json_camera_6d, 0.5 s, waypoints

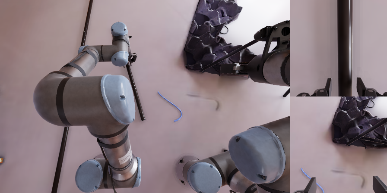R 308 -94 493, 3 -17 98, 100 2 -3, 87. L -118 -209 962, 1 33 94, 96 -26 8, 44. Camera 871, -1 -33 -94
{"right": {"position": [0.308, -0.094, 0.493], "rotation": [0.016, -0.985, -0.174, 0.999, 0.022, -0.029], "gripper": 0.087}, "left": {"position": [-0.118, -0.209, 0.962], "rotation": [-0.275, -0.907, 0.319, 0.962, -0.262, 0.083], "gripper": 0.044}}

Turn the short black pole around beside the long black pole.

{"right": {"position": [0.308, -0.094, 0.493], "rotation": [0.016, -0.985, -0.174, 0.999, 0.022, -0.029], "gripper": 0.087}, "left": {"position": [-0.115, -0.204, 0.974], "rotation": [-0.275, -0.907, 0.320, 0.962, -0.262, 0.083], "gripper": 0.044}}
